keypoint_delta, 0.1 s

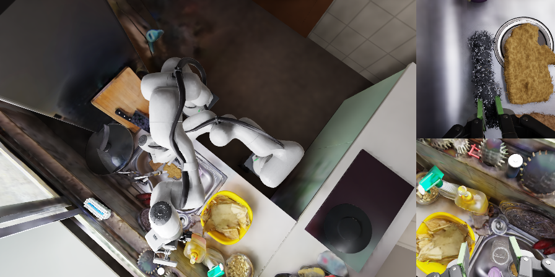R -132 989 -286, 4 88 -48, -100 7 4, 60. L -258 1528 103, 32 92 -21, -53 -1 -85, 18. Camera 1418, 0 99 15, 100 0 0

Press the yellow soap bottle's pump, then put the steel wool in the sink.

R500500500495501500504500500 L495519504509501517490500486
